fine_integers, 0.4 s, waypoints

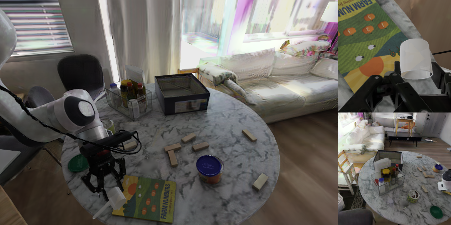R 351 -211 46, -24 -63 -74, -97 20 14, 45. Camera 216 -513 565, 67 46 -58, 57 -82 1
35116,-21053,4601,16100,-18612,4504,4488

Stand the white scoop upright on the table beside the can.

38186,-17244,9210,18639,-19966,1918,442
